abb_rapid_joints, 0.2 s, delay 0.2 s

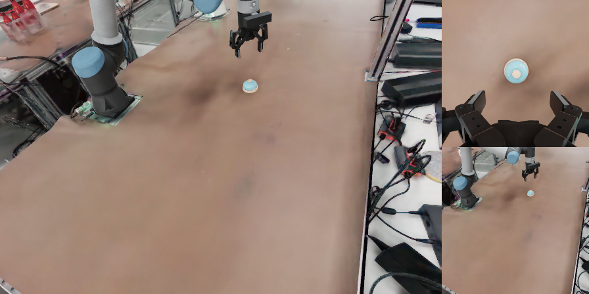R joints -163 -71 97 -115 -90 60, 525 298 165, -1 0 -100, -68 -73 1, 85. Camera 849 -543 636, -35 57 -74, 90 42 -11
MoveAbsJ [-163.3,-70.8,96.9,-115.3,-89.8,59.5], vmax, fine, tool0;
g_MoveTo 84.7;

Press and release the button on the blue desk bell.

MoveAbsJ [-163.3,-71.1,96.4,-115.0,-89.8,59.5], vmax, fine, tool0;
g_MoveTo 85.0;
